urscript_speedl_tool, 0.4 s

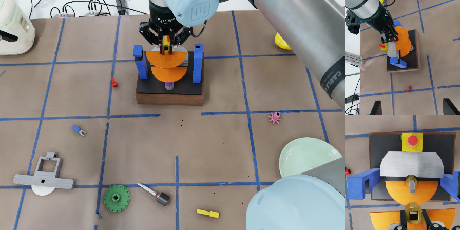R -46 557 460, -7 100 0, 100 7 0, 22. L -286 311 341, 41 86 30, -6 35 -93, 81. Camera 802, -5 91 42, 100 5 0

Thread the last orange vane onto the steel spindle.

speedl(in_tool([0.006, 0.000, 0.007, -0.06, 0.01, 0.04]), a=5) # right
rq_move(225) # right
speedl(in_tool([0.000, 0.000, 0.000, 0.00, 0.00, 0.00]), a=5) # left
rq_move(21) # left
